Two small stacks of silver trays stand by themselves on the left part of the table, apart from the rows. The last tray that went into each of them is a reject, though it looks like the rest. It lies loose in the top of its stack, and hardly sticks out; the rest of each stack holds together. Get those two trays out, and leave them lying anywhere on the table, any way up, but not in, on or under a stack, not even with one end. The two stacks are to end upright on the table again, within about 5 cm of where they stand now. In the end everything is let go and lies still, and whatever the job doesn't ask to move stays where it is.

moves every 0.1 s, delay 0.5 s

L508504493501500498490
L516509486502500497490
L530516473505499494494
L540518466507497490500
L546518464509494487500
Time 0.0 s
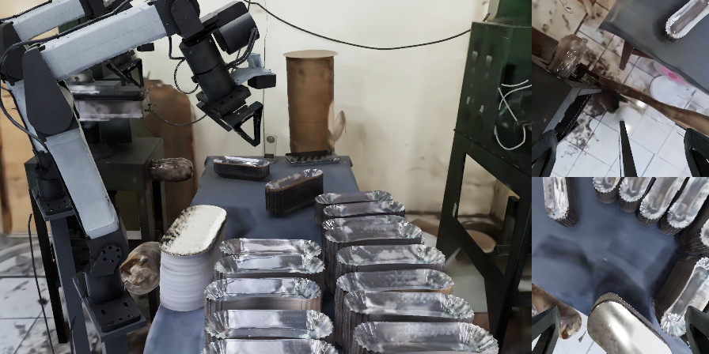C522 R490569465537590525553502415098 L406568592535591524556500417098

L550516469510491485500
L552515472510489483500
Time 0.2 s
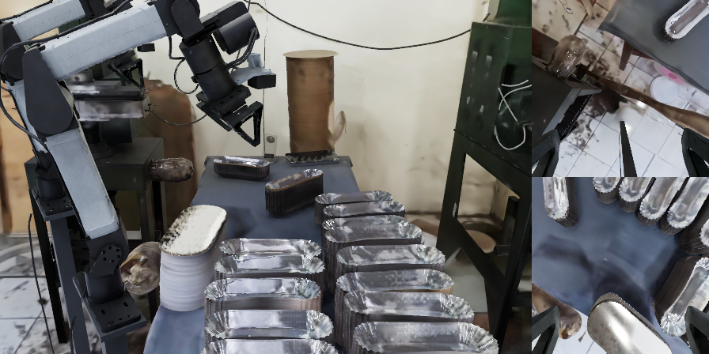C522 R490569465537590525553502415098 L408569591536591523555500416092

L554515473510488482500
L554514473509488482500
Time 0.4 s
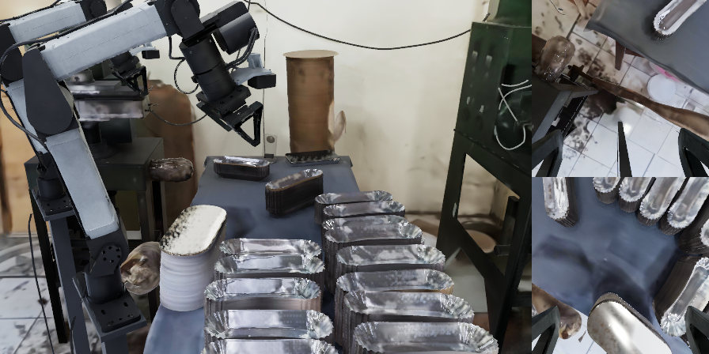C522 R490569465537590525553502415098 L413574584537590522551500414089

L555514473509488482500
L556516473509488482500
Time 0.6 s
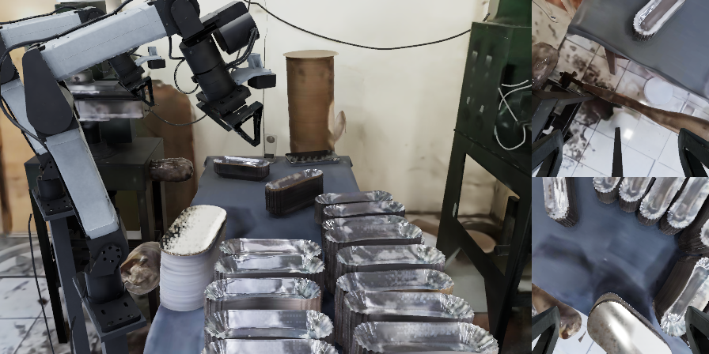C522 R490569465537590525553502415098 L419579575541588524549501413089

L555517471509489482500
L555516471509490482500
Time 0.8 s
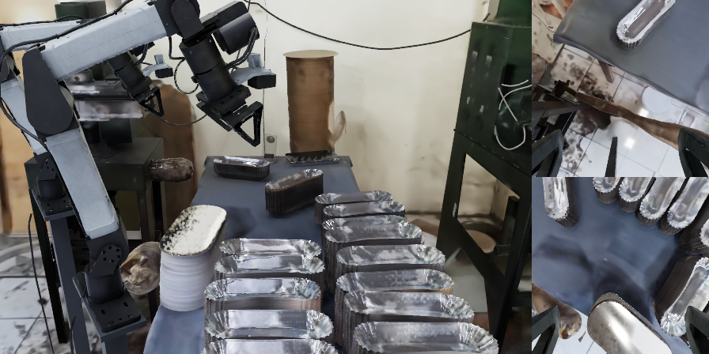C522 R490569465537590525553502415098 L427584568545585527548503413089

L555515470508490481500
L554515469508491481500
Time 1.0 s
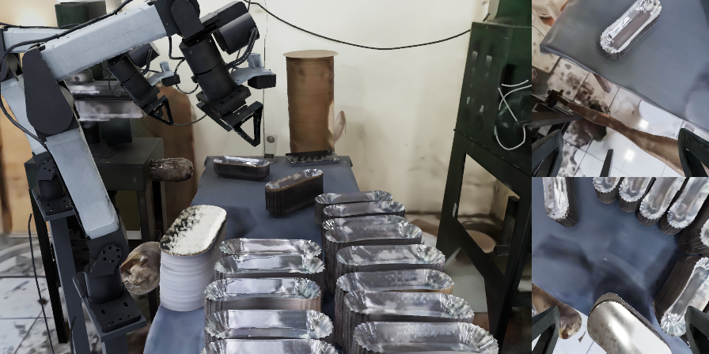C522 R490569465537590525553502415098 L435587561550581531550503413089

L554515467508492482500
L555513466508492481500
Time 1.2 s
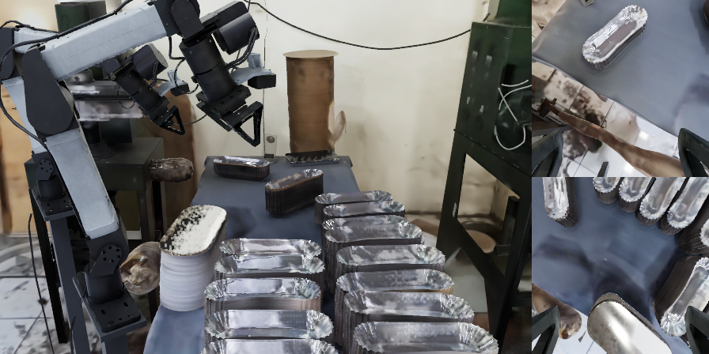C522 R490569465537590525553502415098 L443592555553577535551504414089

L557508465508492480500
L557505464507493479500
